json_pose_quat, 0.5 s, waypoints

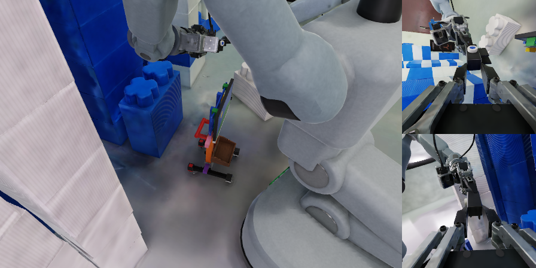R 409 -28 564, -6 99 10, 95 8 -29, 24. L 412 21 577, 23 -87 -43, -27 37 -89, 22. Camera -143 566 1000, 50 -44 -75, -66 -75 0
{"right": {"position": [0.409, -0.028, 0.564], "rotation": [0.608, -0.527, -0.416, -0.425], "gripper": 0.024}, "left": {"position": [0.412, 0.021, 0.577], "rotation": [0.021, -0.179, 0.828, -0.531], "gripper": 0.022}}

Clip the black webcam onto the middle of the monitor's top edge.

{"right": {"position": [0.409, -0.028, 0.565], "rotation": [0.608, -0.526, -0.416, -0.425], "gripper": 0.000}, "left": {"position": [0.411, 0.021, 0.577], "gripper": 0.040}}
